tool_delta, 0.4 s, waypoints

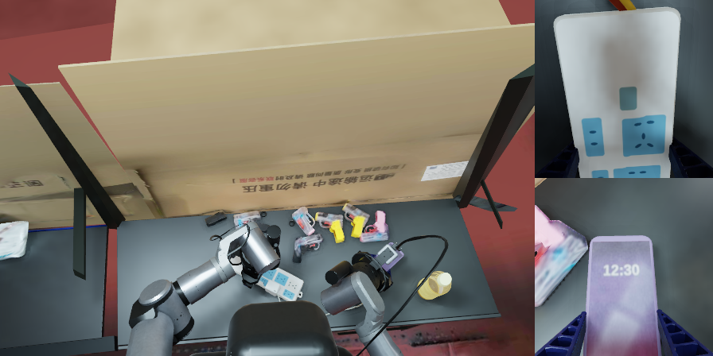R 328 1312 299, 53 70 47, 66 0 -75, 56. L -42 1347 286, -5 100 2, 48 0 88, 68. Camera 1365, -1 91 41, 100 1 0

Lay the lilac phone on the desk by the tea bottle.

R479513497497500503459 L497499501500500500459
